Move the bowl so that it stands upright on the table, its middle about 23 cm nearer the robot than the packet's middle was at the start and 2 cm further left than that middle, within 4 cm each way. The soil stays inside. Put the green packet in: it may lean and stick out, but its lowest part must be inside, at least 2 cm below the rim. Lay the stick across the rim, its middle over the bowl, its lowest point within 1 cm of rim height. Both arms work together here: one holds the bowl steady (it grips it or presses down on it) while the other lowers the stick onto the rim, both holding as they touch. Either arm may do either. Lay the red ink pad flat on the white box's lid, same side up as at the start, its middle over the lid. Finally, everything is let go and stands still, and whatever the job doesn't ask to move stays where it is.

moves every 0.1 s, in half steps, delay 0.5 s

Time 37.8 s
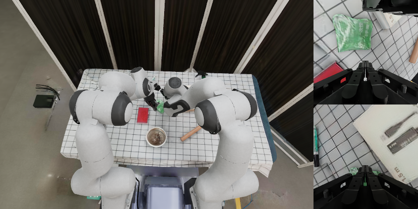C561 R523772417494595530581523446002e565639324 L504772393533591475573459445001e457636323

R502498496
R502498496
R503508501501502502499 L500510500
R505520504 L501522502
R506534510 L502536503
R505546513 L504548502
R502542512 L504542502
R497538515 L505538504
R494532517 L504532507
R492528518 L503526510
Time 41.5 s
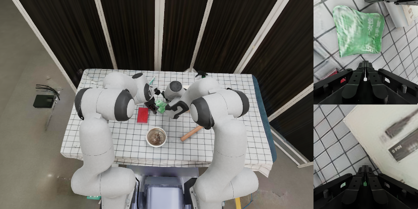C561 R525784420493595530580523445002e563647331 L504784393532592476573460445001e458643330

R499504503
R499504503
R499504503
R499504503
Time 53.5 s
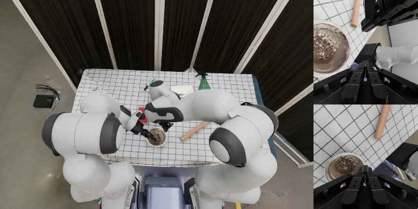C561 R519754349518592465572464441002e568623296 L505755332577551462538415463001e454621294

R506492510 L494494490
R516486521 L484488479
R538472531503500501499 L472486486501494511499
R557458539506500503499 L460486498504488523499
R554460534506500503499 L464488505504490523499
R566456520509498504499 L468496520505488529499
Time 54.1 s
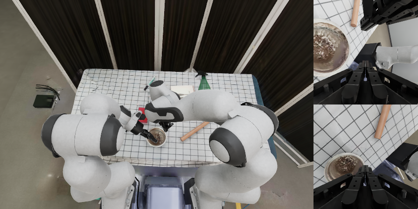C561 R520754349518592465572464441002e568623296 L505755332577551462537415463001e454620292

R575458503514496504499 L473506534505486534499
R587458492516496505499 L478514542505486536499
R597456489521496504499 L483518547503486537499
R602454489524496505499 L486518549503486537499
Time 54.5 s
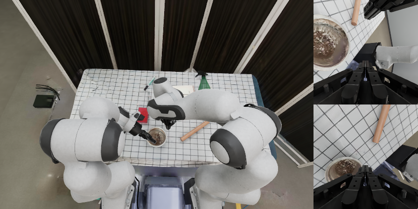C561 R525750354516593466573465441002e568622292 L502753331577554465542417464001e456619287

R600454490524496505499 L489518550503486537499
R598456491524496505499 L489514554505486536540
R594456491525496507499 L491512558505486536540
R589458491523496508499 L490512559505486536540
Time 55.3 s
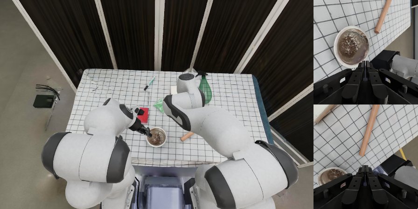C561 R550737353510597478577478440002e562620263 L496756342561576480570436469017e461618277

R578460488522494511499 L491514565505488536517
R572464489519496510499 L496514562504488535500
R560470492517496506499 L496518571505486536500
R551476492515496506499 L497524580504482539500
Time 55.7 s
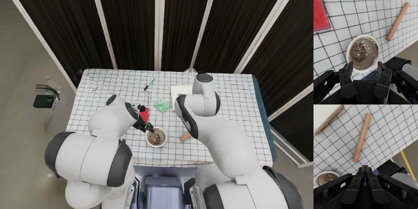C561 R563730353507599487579487440002e560622250 L494758350549586487582449474068e463619276

R534488495510498501499 L496534594505480541500
R523496496506498499499 L497542605506478538500
R514502497 L500554610506480531500
R511506499 L503566611504482523500
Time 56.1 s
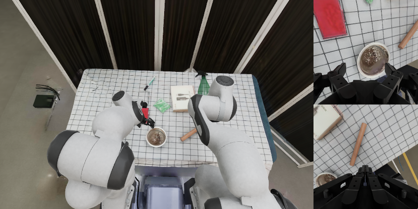C561 R575723351501600495581496441002e560625240 L491758356533594493592467479085e463619277

R511506499 L512560590501488511500
R511506499 L512570585498492501500
R512506500 L508572578499496498500
R512504500 L510564566
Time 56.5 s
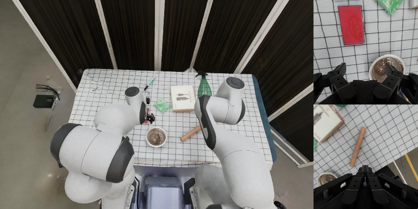C561 R578721351499600499581500442002e560627237 L486760367506600499599494489085e461620284

R512504500 L513562559
R512504500 L514560554
R512504500 L513556552
R512504500 L514552549
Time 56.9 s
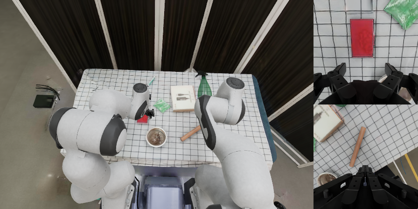C561 R578721351499600499581500442002e560627237 L483767376499600500600501494085e455623299

R512504500 L513546543
R509504500 L514544540
R503502498 L513542539
L512542537
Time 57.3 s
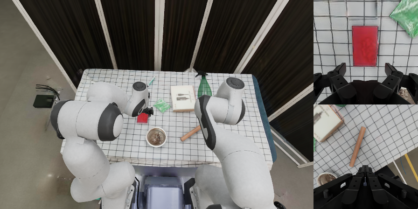C561 R578721351499600499581500442002e560627237 L482772381499600499600501495085e452626308

R496500500 L512544537
R496498500 L512544537
L512540534
L515536531
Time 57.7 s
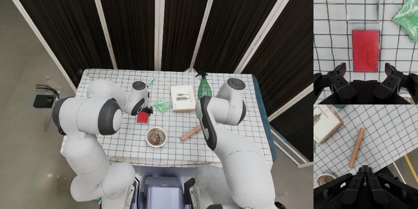C561 R579722351500600499581500442002e560627236 L482775384499600499600501495085e450628312

L514532529
L515530526
L514530524
L514530524
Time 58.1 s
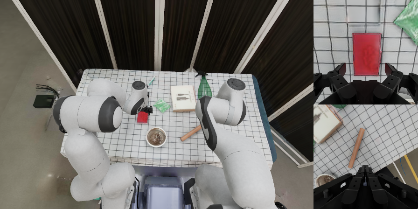C561 R579722351500600500581499442002e560627236 L481777385500600499600500495085e450630314

L514530524
L512530525
L512530525
L512530525
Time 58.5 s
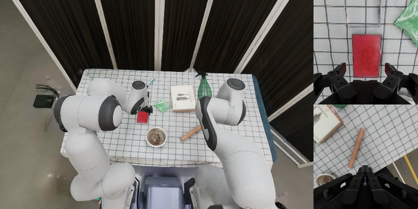C561 R579722351501600500582499443002e561627236 L481777386500600499600500495085e450630315

L514530524
L514530524
L513528518
L511526515
L509524511
L509524511
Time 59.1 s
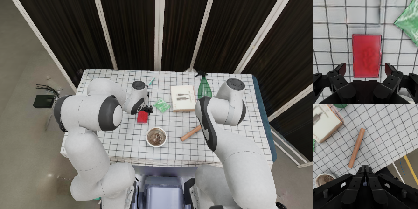C561 R579721351501600500582499443002e561627236 L481777387500600500600500495085e450630315

L509522511
L509522511
L509522511
L509524511
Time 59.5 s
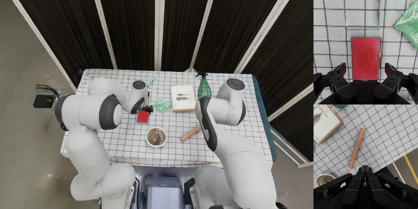C561 R579721351501600500582499442002e561627236 L482778387500600500600500495085e450631317

L508524509
L508522509
L507518508
L505514509
L505514509
L504514507
L506514506
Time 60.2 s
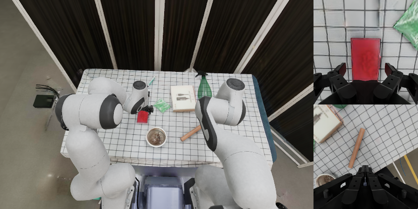C561 R579721351501600500582499442002e561627236 L482779388500600500600500495085e450632317

L506514506
L505522504
L505530504
L504538502
L504540502
L505540504
L506532506
L507530508
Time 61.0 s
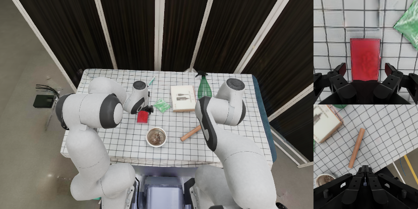C561 R579721351501600500582499442002e561627236 L482780388500600500600500495085e450632318

L507530508
L507530508
L507526508
L507522508
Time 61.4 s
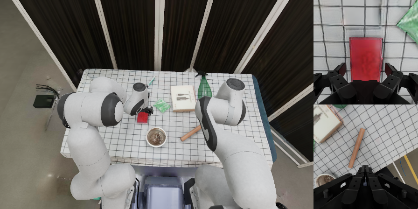C561 R579721351501600500582499442002e561627236 L482783387500600500600500495085e450634320

L505518509
L504514507
L504512507
L504510502
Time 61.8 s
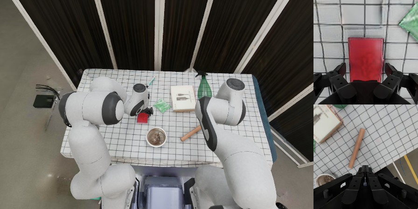C561 R579721351501600500582499442002e561627236 L482786387500600500600500495085e450635322

L502506503
L501504502
hold
hold
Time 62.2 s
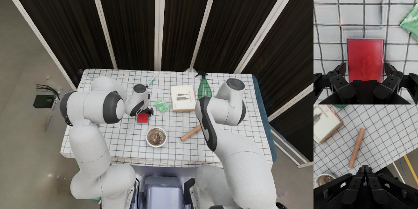C561 R579721351501600500582499442002e561627236 L482787388500600500600500495085e450636323

L503502501500500500460
L503502501500500500460
L503502501500500500460
L501498497500500500460
L500500496500500500460
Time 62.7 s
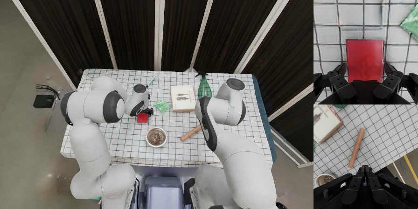C561 R579721351501600500582499442002e561627236 L482788388500600500600500495085e450637324

L500498496500500500460
hold
hold
hold
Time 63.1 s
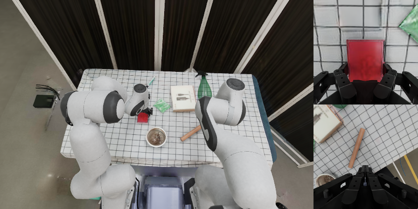C561 R579721351501600500582499442002e561627236 L483787389500600500600500495069e450637324

hold
hold
hold
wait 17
L499480503
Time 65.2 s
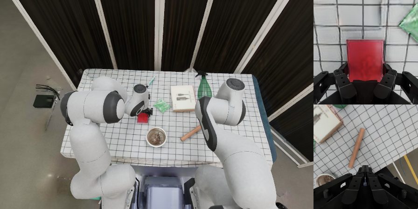C561 R579721351501600500582499442002e561627236 L483787388500600500600500495069e450636324

L499462503
L516424512
L530390520
L552398530
L568422540
L579450547
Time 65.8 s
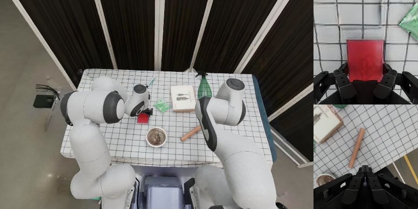C561 R579721351501600500582499442002e561627236 L483786388500600501600500494069e450635322

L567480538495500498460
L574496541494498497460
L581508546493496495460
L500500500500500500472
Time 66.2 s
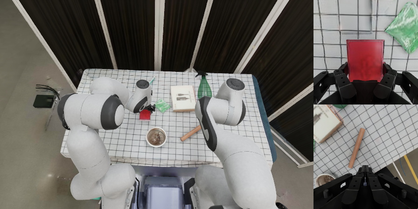C561 R579721351501600500582499442002e561627236 L489773391499600503600501495062e452631316

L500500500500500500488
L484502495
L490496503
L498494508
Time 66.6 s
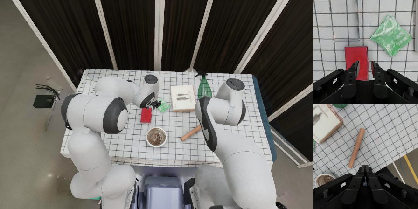C561 R579721351501600500582499442002e561627236 L498768395498600504600502494012e455630315

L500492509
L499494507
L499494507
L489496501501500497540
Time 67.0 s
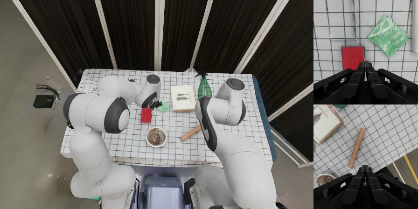C561 R579721351501600500582499442002e561627236 L498769394497600503600503494001e456631315

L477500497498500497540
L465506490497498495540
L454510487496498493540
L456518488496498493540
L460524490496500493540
